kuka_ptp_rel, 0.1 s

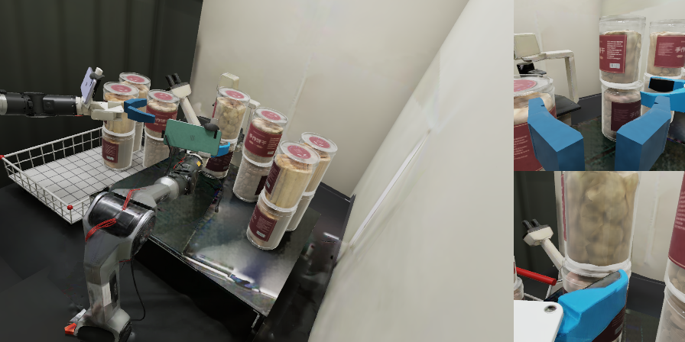R joints 13 90 -63 -15 -26 152, 546 -125 334, 93 36 -1, 36 -93 0, 120. L joints -5 82 -65 66 -33 75, 479 66 374, 78 -62 7, -62 -78 0, 119. Camera -252 -529 800, 84 21 -51, 39 -87 29

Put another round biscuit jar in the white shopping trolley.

R: PTP_REL {A1 -1.05, A2 0.41, A3 -0.84, A4 -2.06, A5 0.13, A6 2.12}
R: GRIP(120.2)
L: PTP_REL {A1 0.02, A2 1.25, A3 -1.48, A4 0.60, A5 -0.69, A6 -0.71}
L: GRIP(120.2)
